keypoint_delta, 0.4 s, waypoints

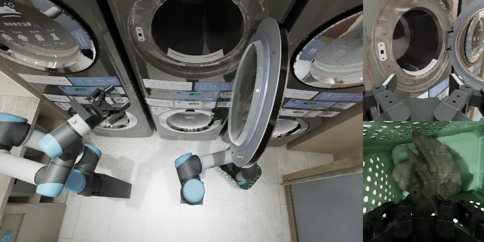R 503 2007 329, -14 99 -5, 58 4 -81, 24. L -228 681 371, 69 9 72, 72 0 -70, 85. Camera 2198, 0 93 37, 100 0 0

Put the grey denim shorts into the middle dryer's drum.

R503495501515501481488499520 L500500500503501497497501503
